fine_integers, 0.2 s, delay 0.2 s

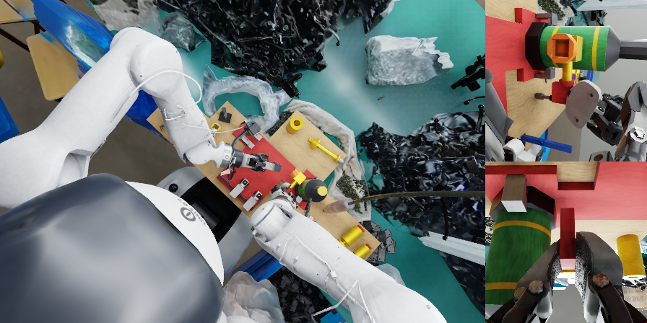R 319 -156 146, 39 -1 -92, -1 100 -1, 11. L 351 -66 159, 53 -80 -27, 4 -29 96, 99. Camera 241 -31 985, 6 6 -100, 69 -73 0
31872,-15638,14568,-138,27407,-143,1124,35092,-6643,15943,18228,4222,5021,9892

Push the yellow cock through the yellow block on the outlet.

33132,-15709,14595,-99,27418,25,0,35101,-6623,15933,18236,4223,5017,9989
